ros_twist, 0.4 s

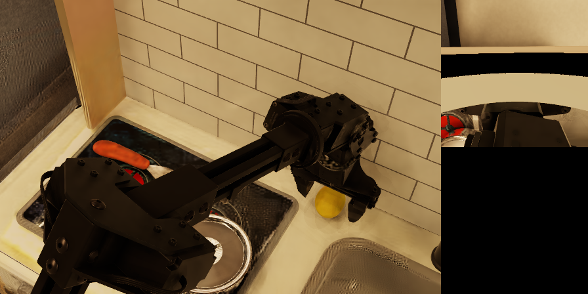R 449 -108 35, 21 0 -98, -3 -100 0, 52. Camera 39 -193 591, 56 32 -76, 49 -87 0

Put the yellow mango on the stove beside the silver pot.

twist: {linear: {x: 0.007, y: 0.005, z: -0.027}, angular: {x: 0.00, y: 0.00, z: 0.00}}
gripper: {position: 0.052}
